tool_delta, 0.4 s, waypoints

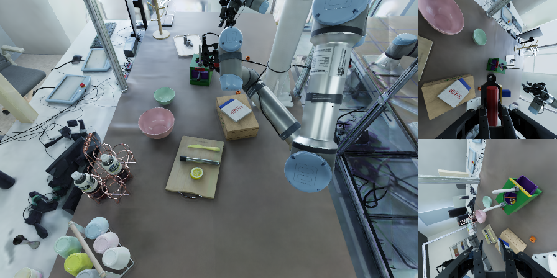R 86 641 1281, -47 56 -68, 55 79 27, 42. L 74 595 863, 0 75 66, -9 -66 75, 27. Camera 1000, 1 81 59, 100 -1 0

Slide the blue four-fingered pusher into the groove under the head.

R553551484484518420501 L461387404535510481473
